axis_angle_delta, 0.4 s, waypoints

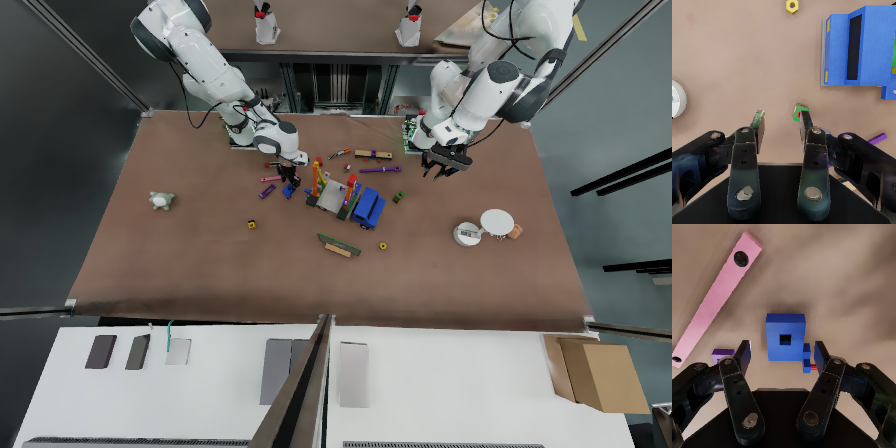R 333 -233 49, 20 -16 -97, 61 79 -1, 66. L 451 368 365, 19 -8 -98, -42 -91 0, 32. Camera 877 25 1053, -31 0 -95, -2 100 0

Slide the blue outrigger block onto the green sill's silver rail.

right position: 0.5 -0.1 -3.1; rotation: 0.08 -0.17 -0.98 1.0; gripper: 6.5
left position: 0.0 0.0 0.0
